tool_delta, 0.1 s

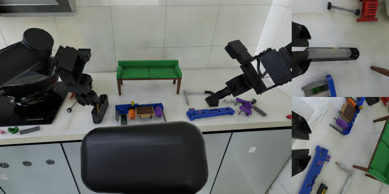R 253 390 572, -36 77 53, 82 0 57, 19. L -241 451 631, 2 93 38, 100 1 -8, 8. Camera 562, 0 55 83, 100 0 0

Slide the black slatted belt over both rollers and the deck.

R500500500500500500501 L501498504500500500501
